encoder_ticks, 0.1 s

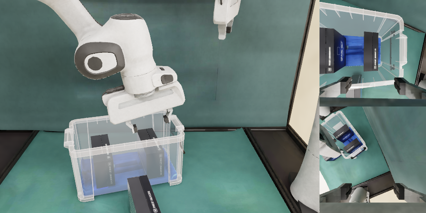R joints -14 -42 -14 -146 -10 105 33, 237 -234 411, 0 -1 -100, 92 -39 1, 78. L joints 14 2 -18 -145 5 158 -54, 86 -19 198, 5 -18 -98, 24 -95 19, 78. Camera -594 -30 563, 91 -2 -42, -2 -100 0
1892,1566,1887,381,1929,3238,2422,78,2209,2073,1841,397,2108,3844,1438,78

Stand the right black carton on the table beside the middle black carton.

1892,1566,1887,381,1929,3238,2422,78,2239,2088,1866,378,2077,3909,1521,78
